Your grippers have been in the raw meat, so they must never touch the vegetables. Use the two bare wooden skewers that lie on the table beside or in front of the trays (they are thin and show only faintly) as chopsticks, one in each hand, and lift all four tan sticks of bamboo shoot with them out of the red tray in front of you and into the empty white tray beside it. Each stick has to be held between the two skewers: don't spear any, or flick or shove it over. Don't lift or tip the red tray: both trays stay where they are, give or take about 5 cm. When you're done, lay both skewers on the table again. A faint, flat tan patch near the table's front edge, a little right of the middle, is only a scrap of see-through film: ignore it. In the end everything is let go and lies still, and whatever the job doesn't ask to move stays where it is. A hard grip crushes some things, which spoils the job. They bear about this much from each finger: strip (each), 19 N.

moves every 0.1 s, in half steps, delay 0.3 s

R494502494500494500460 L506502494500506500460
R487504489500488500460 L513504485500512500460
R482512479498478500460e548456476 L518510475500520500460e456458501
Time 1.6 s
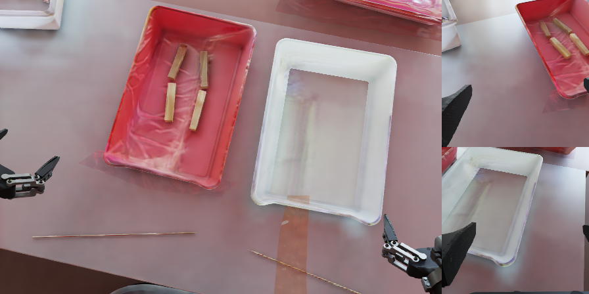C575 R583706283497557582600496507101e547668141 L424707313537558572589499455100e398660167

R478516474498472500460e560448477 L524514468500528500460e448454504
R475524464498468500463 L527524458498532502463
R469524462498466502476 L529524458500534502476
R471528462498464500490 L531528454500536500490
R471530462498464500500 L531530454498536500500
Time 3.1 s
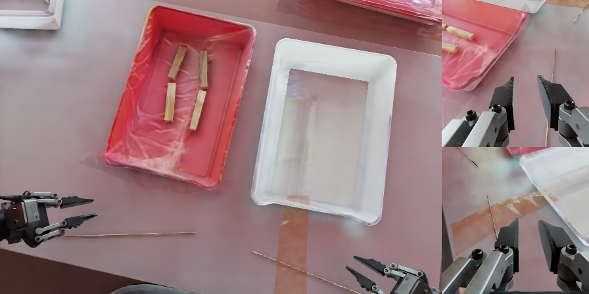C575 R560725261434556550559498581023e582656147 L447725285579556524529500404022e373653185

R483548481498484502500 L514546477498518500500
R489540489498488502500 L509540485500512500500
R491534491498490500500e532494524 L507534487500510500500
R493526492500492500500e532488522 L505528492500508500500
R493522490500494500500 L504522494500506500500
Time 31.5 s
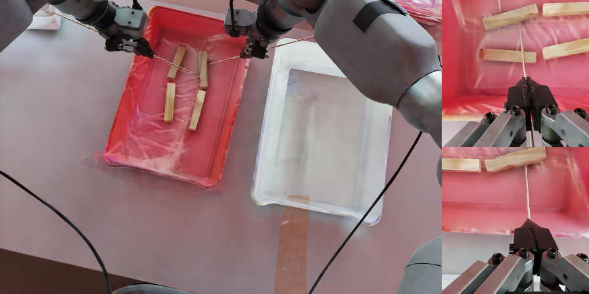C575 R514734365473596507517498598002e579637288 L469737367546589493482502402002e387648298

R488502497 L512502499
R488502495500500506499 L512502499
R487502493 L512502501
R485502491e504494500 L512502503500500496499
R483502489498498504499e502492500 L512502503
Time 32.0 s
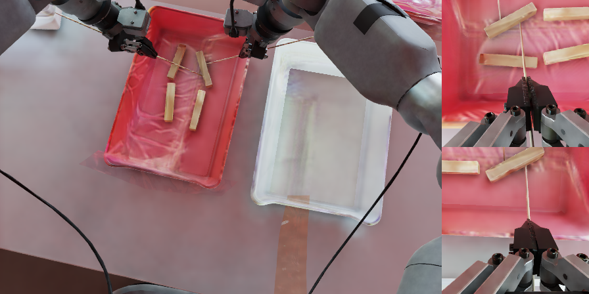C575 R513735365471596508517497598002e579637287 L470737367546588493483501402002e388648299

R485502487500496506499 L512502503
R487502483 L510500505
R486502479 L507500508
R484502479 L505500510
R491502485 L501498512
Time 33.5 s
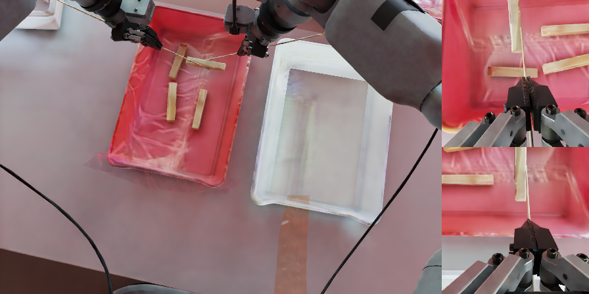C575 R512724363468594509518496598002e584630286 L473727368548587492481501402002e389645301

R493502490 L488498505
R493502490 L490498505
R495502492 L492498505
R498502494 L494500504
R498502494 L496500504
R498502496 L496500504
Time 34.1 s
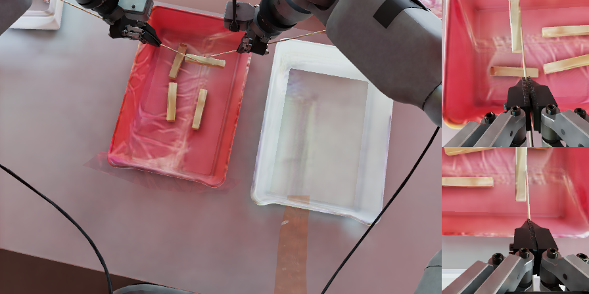C575 R512724363468594509517496598002e585629286 L472727368548587492482501402002e388644301

R498502496 L496498504
R498502496 L496498504
L496498504
L498498504
R502486496 L500484504
R504472496 L500472504
R515454493 L514452501
R527444486 L526442494
R544450479 L543448487
R554458474e544460471 L553458482
R543474479e530464478 L541472487
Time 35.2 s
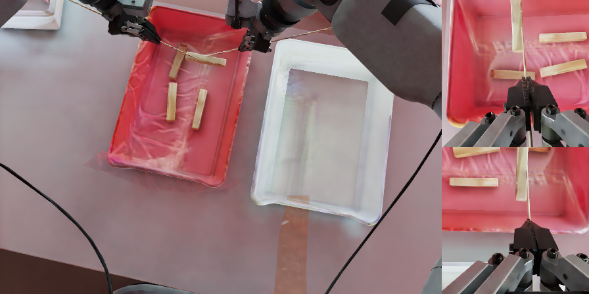C575 R514718361468594508517497598002e587626284 L474721367548587491482500402002e387642301

R548482478 L547482486
R562488471 L561486479
R556492476 L555488482
R554494476 L553492482e515492513
R562496471 L562494477e521494516
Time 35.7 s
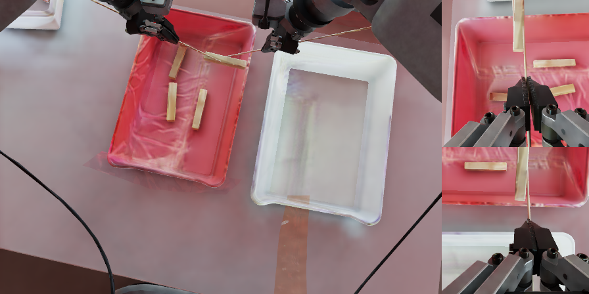C575 R527709355467594509517497599002e598619277 L487712361548587492483500401002e388640302

R556498474 L555496480
R554502474 L553500480
R562502469 L560500477
R556502472 L555502480
R554506474 L553504480
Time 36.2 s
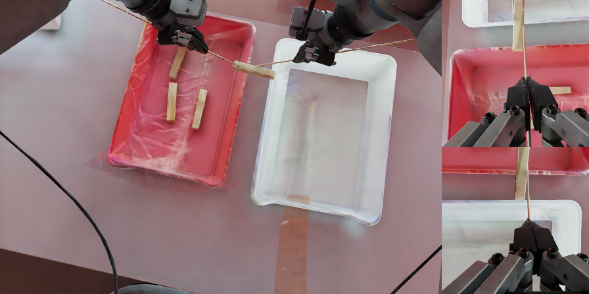C575 R538708350467594509517497599002e606617269 L498710356548587492483500401002e392640305

R564508471e525490464 L560508477
R558508471 L555508480
R554514474 L551512480e527498514
R562518471 L558518477e533500516
R554518472 L549516480
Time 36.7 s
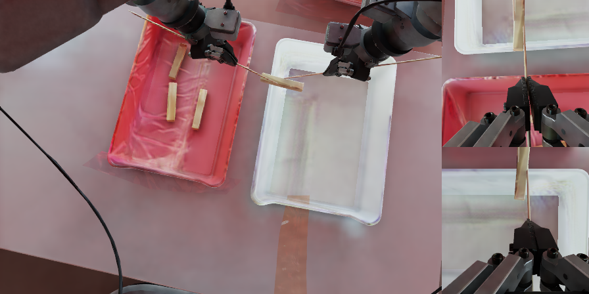C575 R552708343467594509517497599002e612615260 L511711350548587492482500402002e398642308

R550526472 L547524480
R556536472 L553536480
R542530477 L539528485
R535534481 L529532492e523498508
R541542483 L534542493e527498510
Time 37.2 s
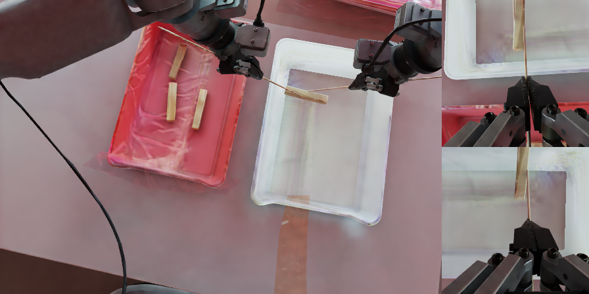C575 R565713337467594509516496599002e617616252 L525716344549587492482500402002e406644310

R539554479 L533552489
R531554484e503530492 L526552494
R523552486e502532494 L518550497
R519548489 L514546499
R515542493 L508542503e512498505
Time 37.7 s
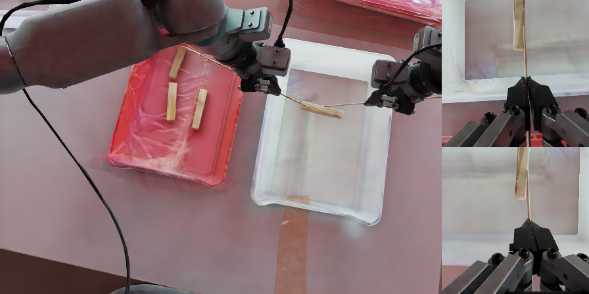C575 R572722334467594509516497599002e618619249 L532724341549587491482500402002e412647311

R512540495 L506538506e513492507
R508530497 L501528508
R508522495 L502520506
R510514501 L502512500
R511508507 L501508492
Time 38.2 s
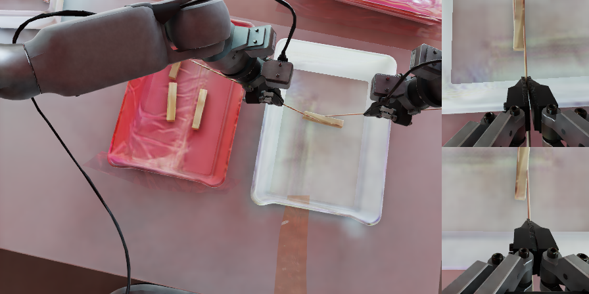C575 R574732333467594509517497599002e618624249 L534735340549587491482500402002e415649312

R513506511 L501504486e496482506
R511504513 L499502482e494476506
R509500515 L495498484
R511498515 L497498482
R511486513 L499488484
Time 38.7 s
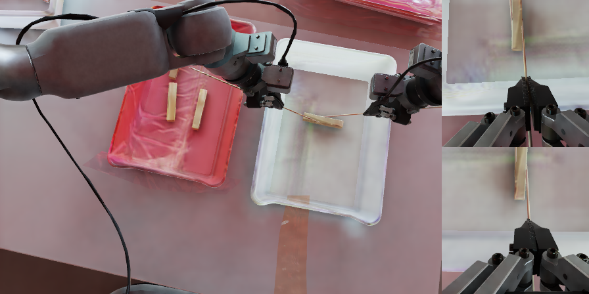C575 R574733334467594508516498599002e617625251 L534736339548587493483501401002e415648312

R507474512 L501476486e495470510
R507454514 L505458488e495456512
R507442512 L501450492
R507458515e505498490 L501470490
R505482514e502506494 L501492488
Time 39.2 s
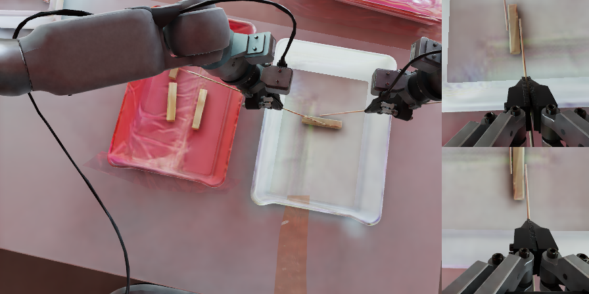C575 R575730334467594506516499599002e617624252 L533730338548587493484501401002e413644313

R503498508 L499504486
R507498508 L499504486
R507496510 L501504486
R507496510 L501504486
R507496510 L501502490
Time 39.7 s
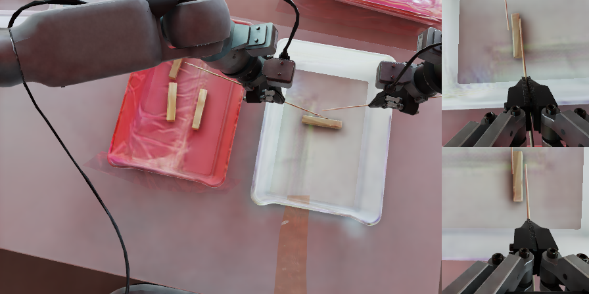C575 R575725335467594507516499599002e617623250 L533726338548587494484502401002e413640314

R504498506 L501502492
R502498504 L502500496
hold
hold
hold
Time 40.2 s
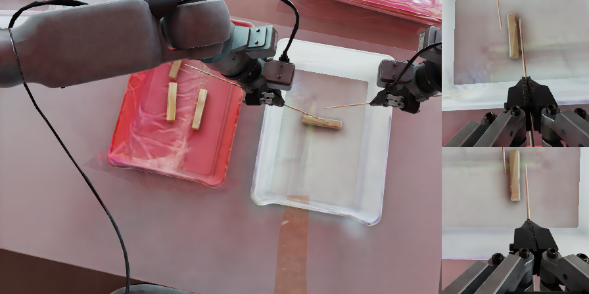C575 R576725336468594508517498599002e618623250 L533727337548587493483501401002e412639314

hold
R498482500 L498482500
R494464500 L496464500
R472444504500500498499 L472444506
R450434504 L449434512e450438496
R432446505500498498499 L435446515e441434490
R428464505 L431466515
R424474504498496496499 L426478508
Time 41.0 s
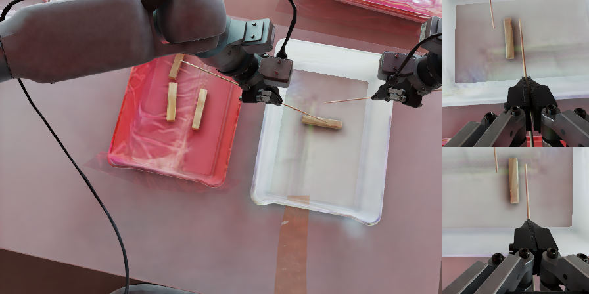C575 R573717337469595508518498598002e618621250 L530719335548587491482500402002e409636314

R454484504 L454486507
R452488504 L455490509e467466486
R444492502500502498499 L438492507e456462479
R422490504500498498499 L419492516
R448492500 L451496510
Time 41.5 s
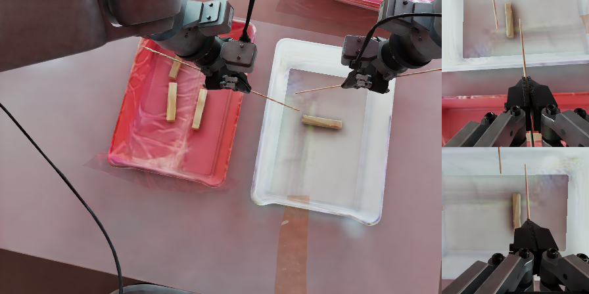C575 R558709338472596507518498598002e615617256 L515711337549587491482500402002e396625310

R454496502500498498499 L452498508
R442500506 L436500505
R420498504500496498499 L421500514e451478466
R452500500 L452500508e472480480
R452504500498498498499 L452502508
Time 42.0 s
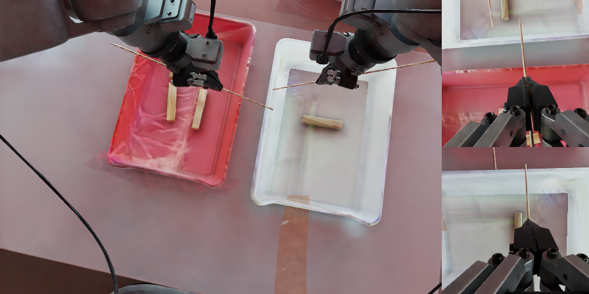C575 R543707340474596507518497598002e611617262 L499711339548587492482501402002e387620305

R442508504498502496499e467490539 L438506507
R422510502e454468550 L421510512
R460508499 L451506510
R468516500500498494499 L453514510
R452526504 L441522511
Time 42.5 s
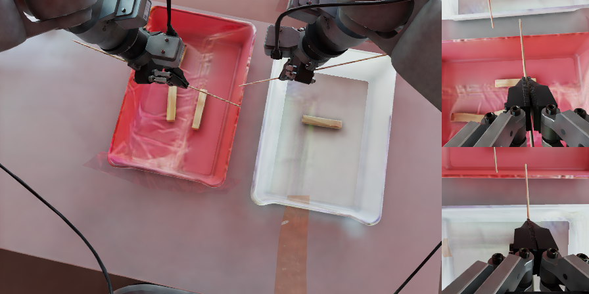C575 R526707341475597507518498598002e603615271 L484712340548587492482501402002e378617298

R440528501498498494499 L429530513
R468520500e456464533 L451522510
R486524503 L468526506
R494534502 L478530506
R488536497 L478534506e493522492
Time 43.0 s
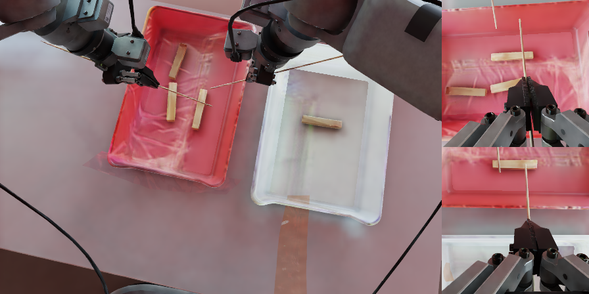C575 R515711342478597506517498598002e594609280 L473716341548587492482501402002e373618293

R488530495e473482516 L480526506e493520492
R492524497e471470516 L484518505
R504518502 L486514507
R502516502 L486514507
R494516498e477482512 L486514507
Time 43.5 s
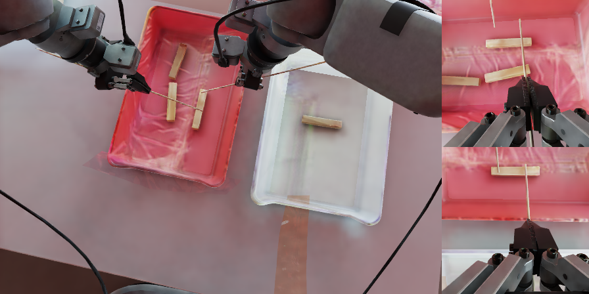C575 R511718342478597506517498598002e589607284 L469722341548587492482501402002e372621291

R494518496e471476514 L486514507
R502514500 L486514507
R504510500 L490512505
R500506498e485488507 L492506505
R500506496e484488505 L494502504
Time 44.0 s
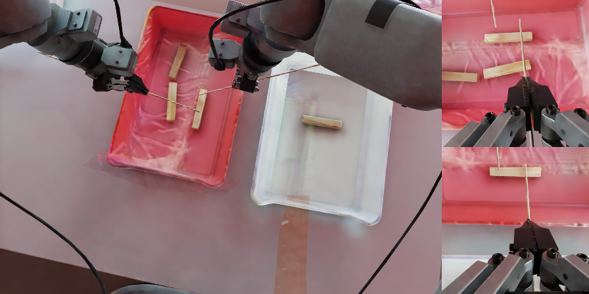C575 R510721343478597506517498598002e584603286 L468725342548587492482501402002e372622291

R504504500 L494502504
R502502500 L494502504
L494502506
L494502504
L496500502
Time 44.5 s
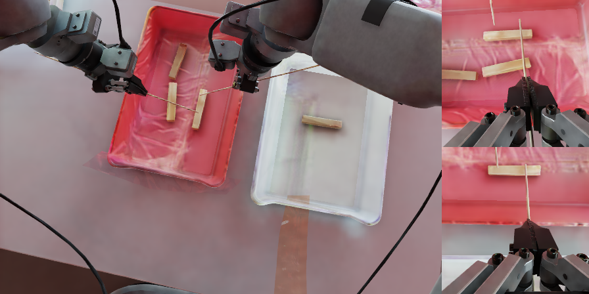C575 R510722343479598506517497598002e582601287 L467726342548587492482501402002e372622291

hold
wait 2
R508512495 L492510507
R515522491500500498499 L487522511500500502499
R521536488e494500502 L483536513500500506499
R515542489e490502507 L493542509
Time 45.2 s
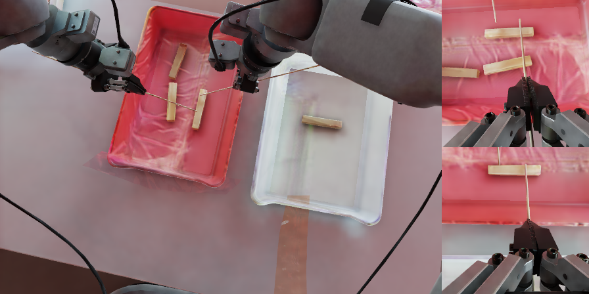C575 R510722343479598506517498599002e582601287 L466727343548587493482501402002e372623291

R512536493 L504536502
R502528498 L508530497
R498518500 L512518497
R498510502e485494507 L512512497
R494506506e483490507 L516506495
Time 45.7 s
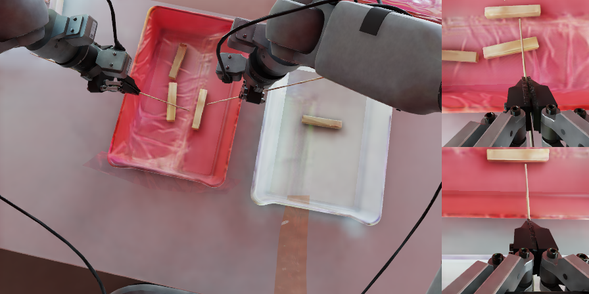C575 R513730341480598506517498598002e581602288 L462735345546588493483501401002e373625293

R493502511502498502499 L523502490
R493502509 L523500490
R494504504500500502499 L523500490
R494502502500500504499 L521500492
R492502503 L523500492
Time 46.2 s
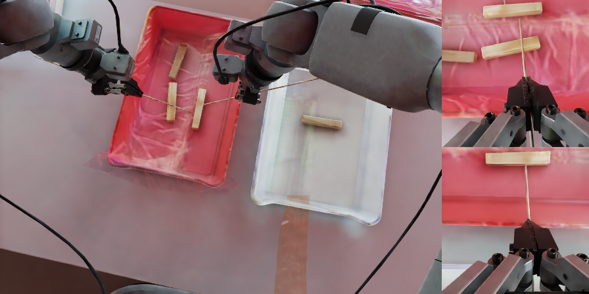C575 R511732341478597506517498599002e578603289 L464737345546589493483501401002e374626293

R492502501500502504499e496498502 L522500494
R490502499 L524500494e506512506
R490502499502498504499 L524500496e508514505
R488502497 L526500496
R488502495500500506499 L526500498
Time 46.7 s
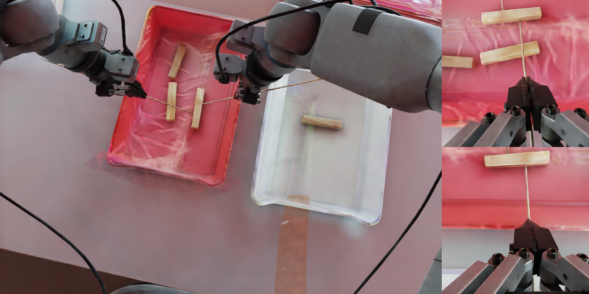C575 R511733342476597506518498598002e578603289 L465737344546589494484501401002e375626294

R485504491500500506499 L526500498
R483506489500498506499 L526500498
R481506485500498506499 L526502498
R483504483498498506499 L522502500
R485504481498498506499 L520500500
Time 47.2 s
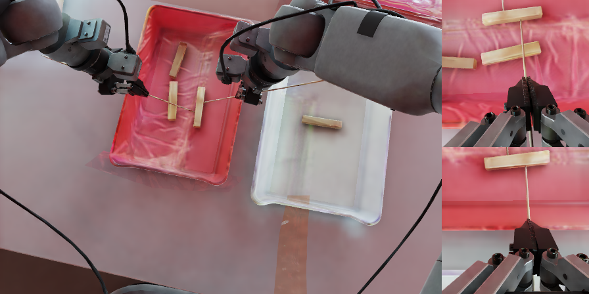C575 R512734342475596508518497598002e580604288 L466737345545589494484501401002e375627295

R482502479 L522498502
R480502477 L524498504
R480498479 L524494502
R480494479 L524490500
R481480481 L524474498
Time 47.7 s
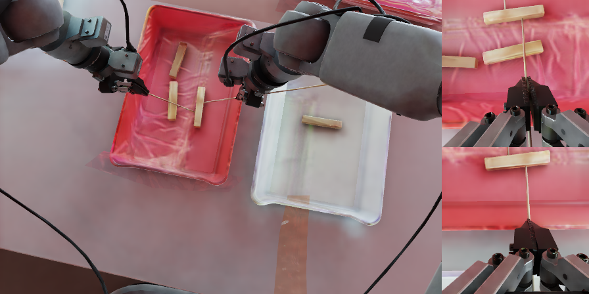C575 R512734342473596509519496598002e581604288 L466738347545589493484500401002e376628295

R479466482 L522460500
R487450491 L518444505
R494442494 L509436507
R492462495 L507456508
R492486495 L507480508e496504496
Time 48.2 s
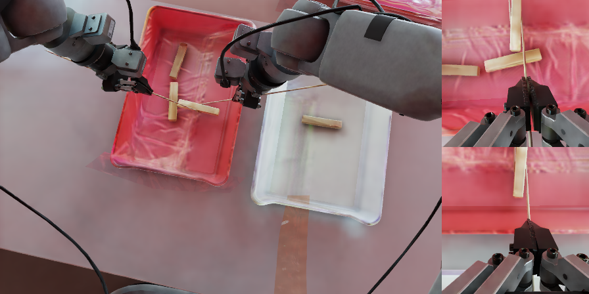C575 R510730340472596508518497598002e582601287 L469733345545589492482500402002e376627296

R491500491 L506494502e498508498
R491500493 L506494504
R491500493 L504494504
R493500492 L504494504
R493500492 L504494504
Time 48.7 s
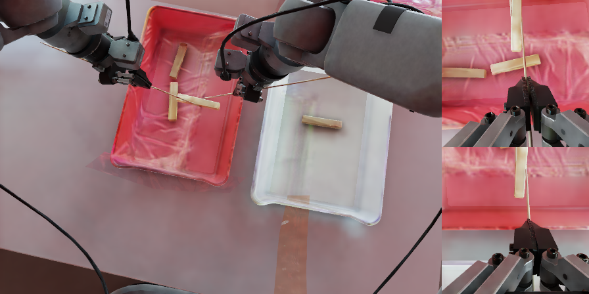C575 R510724340472596508518497598002e583597285 L469727346545589492482500402002e375625294

R494500494 L504494504
R496500494 L504496504
R496500494 L504496504
R498486494 L506482502
R498472494 L508468501
R510454495 L520450502
R521444492 L530442500
R543446487e523450466 L552444496
R559454479e529452460 L566450491
R568470477 L575466488
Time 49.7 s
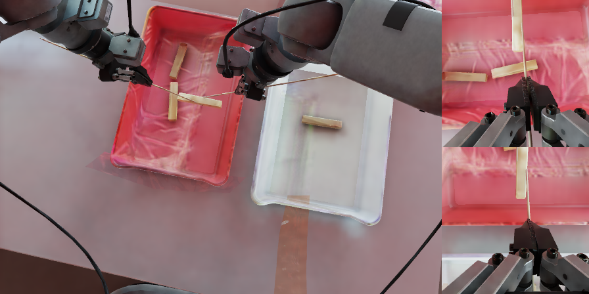C575 R513716339472596508518497598002e586592281 L472720345546589492483500402002e375623295

R568480477 L577476488
R547490480 L556486492
R549494480 L556490492e526510522
R560494477 L565490489
R551496480 L558494492
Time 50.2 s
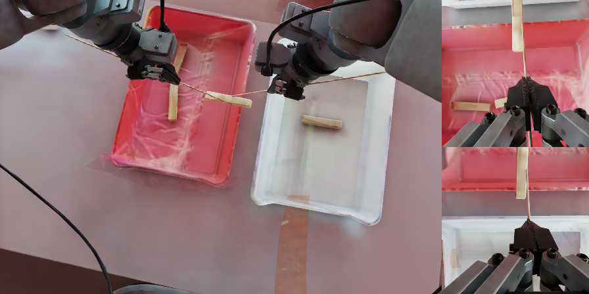C575 R526708335472596508518497598002e593585273 L485712342546588492483500401002e379622298

R549500482 L556496492
R562502477 L565498489
R553502480 L556500492
R551506480e530514470 L556502492e540490527
R563508479e537518463 L566506491e549488532
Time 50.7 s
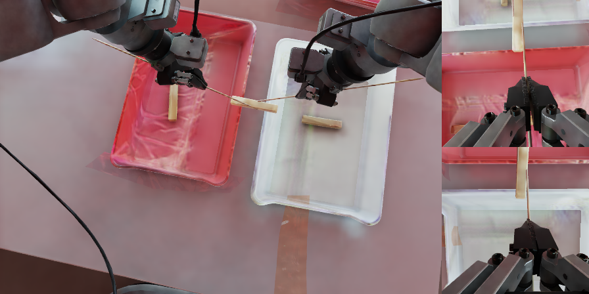C575 R539707332471595508517497598002e599584265 L498711338546588492483500401002e385623303

R549508482 L550504496
R547514482 L550512496
R561520481 L562518495
R551518480 L552516494e546488525
R547524482 L548522496e548484522
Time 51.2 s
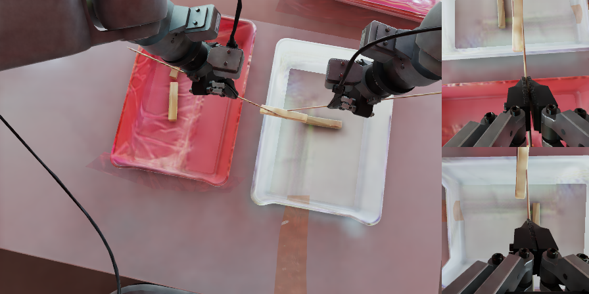C575 R553708328471596508517497598002e607586257 L511712335546588492482500402002e395623309

R555534484 L552530500
R553546480e523538484 L552544494
R545552481e521540488 L544550495
R533552485 L532550500e545502515
R527552488 L526550504e543494513
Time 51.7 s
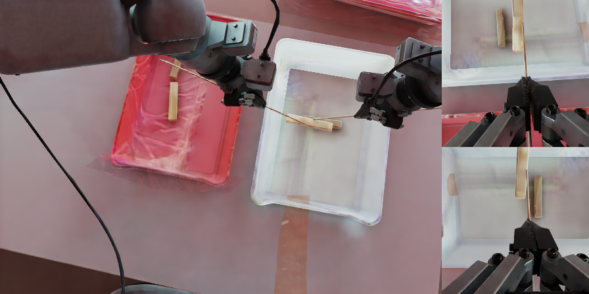C575 R567715325472595508517496598002e611590253 L526719331546588492482500402002e406624315

R517548491 L515546509
R515546491 L513544507
R511542491 L509540507
R507540491 L507536508e525498506
R506530494e504522504 L505528508e525488508
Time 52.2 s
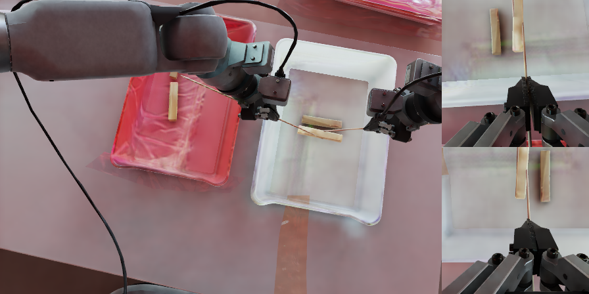C575 R572726323471595508518497598002e613597253 L531730330546588491482500402002e415627317

R506520494e504520500 L503518510
R506510502 L502508506
R507506508 L500504498
R509504511 L499502490e508482503
R509504513 L499502484e508476503
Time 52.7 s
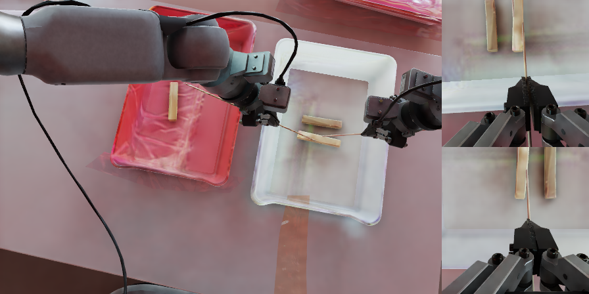C575 R573732323471595508518497598002e613601255 L531736330546588492482500402002e418627318

R509500515 L499500486
R513500513 L500498480
R511486513 L503488484
R511474511 L501478488e506468504
R511456513 L500462494e504456502
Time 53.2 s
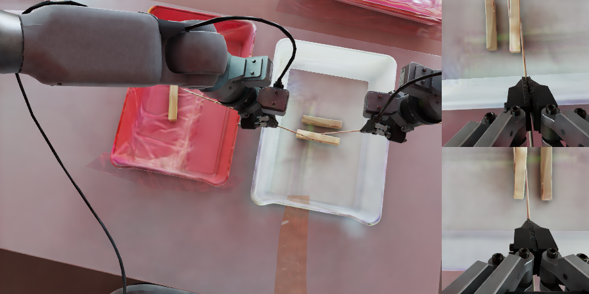C575 R572732325471595506517499599002e612601257 L531735328547588493483502401002e418623318

R511446509 L498452496
R511466509e510494479 L499472492
R511488509e507504489 L498494494
R508500505 L493506492
R508500505 L494506494
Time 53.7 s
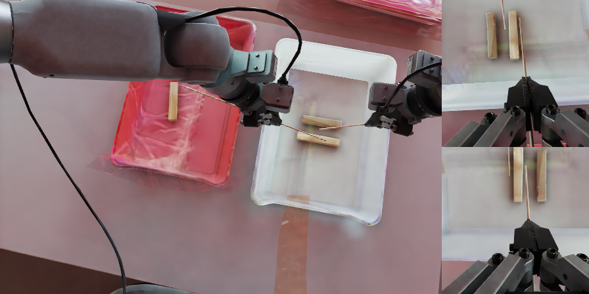C575 R573723326471595507517498599002e613598255 L532726327547588493482502402002e418617318

R508500505 L494506494
R510500505 L496504496
R508500505 L498504498
R506500506
R504500504
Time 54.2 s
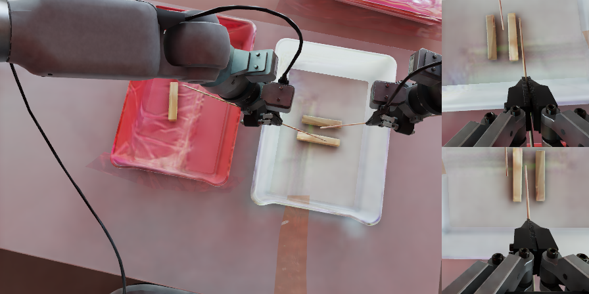C575 R573724326471595506517498599002e614599254 L532726327546588493482501402002e418616318

hold
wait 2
R498482500 L496482500
R494466500 L494464502
R472450506 L475442510500502502499
R453444510500500504499 L457432515502502504499e473426486
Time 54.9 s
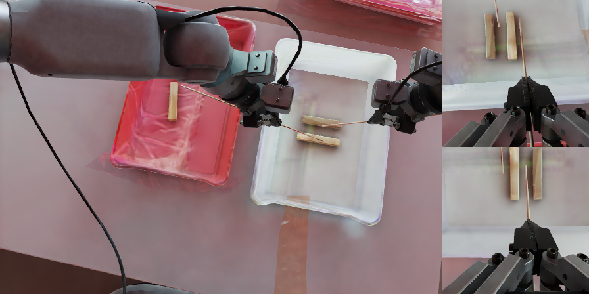C575 R574722327472596507518498598002e614598253 L531726326546589492482501402002e417614318

R437454513500500506499 L444442522504502506499e471424482
R435470513500502506499e498506506 L437460519502504506499
R433478511e499512508 L435470519502502506499
R454488506 L463480513
R452494508500500506499 L461484511502502504499e491462487
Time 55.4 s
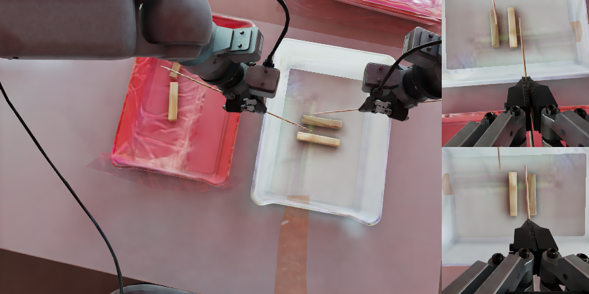C575 R565712329470595508519498598002e613594253 L521714329543590492481501402002e412603316

R441496511500502506499 L443486512500504506499e485456483
R429494511502500506499 L430482523503502508499
R454496506 L457490517
R456502505500500504499 L459492513502502504499
R441504513500502504499 L443492514502504506499
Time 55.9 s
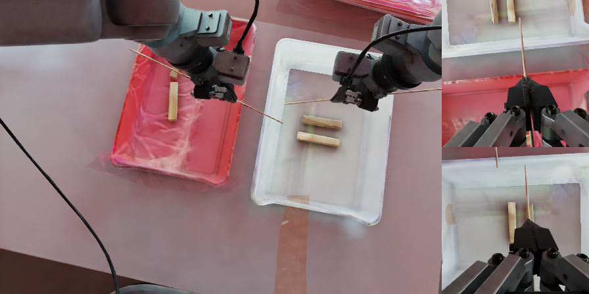C575 R550709333466594510521497598002e611596257 L506709334537592492479501402002e405594311

R425502512500502506499 L432488523502502506499
R452500504e493516517 L461492513
R454504504498500504499e491518519 L459496515502500504499e489480487
R439506511500502506499 L441496517502504506499e485478483
R427508514 L428494524503502508499
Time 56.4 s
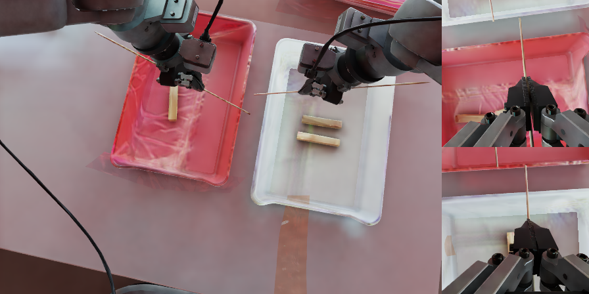C575 R538709335464592511523497597002e608597262 L494707337534594493477501403002e399590307

R456506505 L457496517
R454508506500500504499 L459500517502500504499
R441514515500504506499 L441502519502504506499
R425516510499502508499 L428504526502502506499
R454510506 L459500517
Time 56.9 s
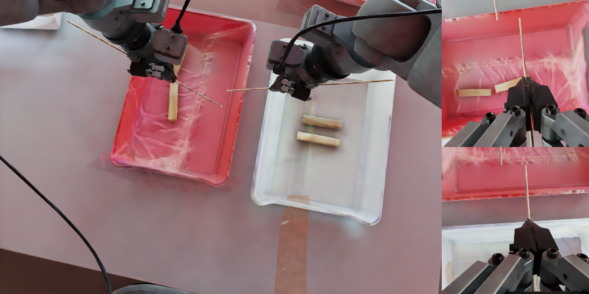C575 R526710338461591513524497597002e604601268 L482707341529596493475501403002e395587304

R460518507 L461508515502500504499
R447526514502502504499e468514533 L447516516502502506499
R436530509e467516535 L439520519502502506499e473520490
R464524503500500502499 L461512513e479520494
R478526502 L483520507
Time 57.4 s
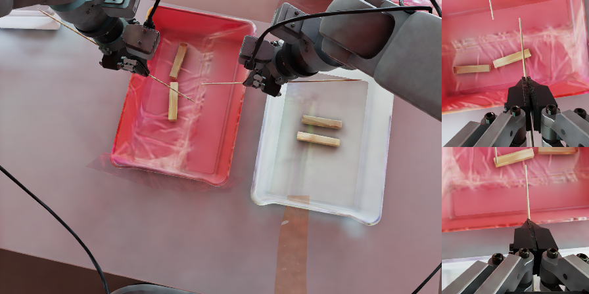C575 R512714341458590514526497596002e599605274 L468709344524597494473501404002e391586301

R482528503500502502499 L486526507500500502499
R480530500 L484528505
R484524499e483506513 L488522505
R486518501e485500513 L492518505
R494518500500500502499 L494516504
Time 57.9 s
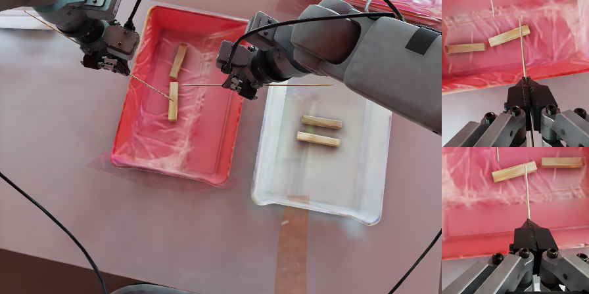C575 R504721343457589515527497596002e594609280 L460714347522597494472501404002e388590301

R494516500 L494512504
R494516496 L494512504502502502499
R494514498 L494512504
R492514499 L496512502e496514502
R494512498e489496509 L498508502e496512500
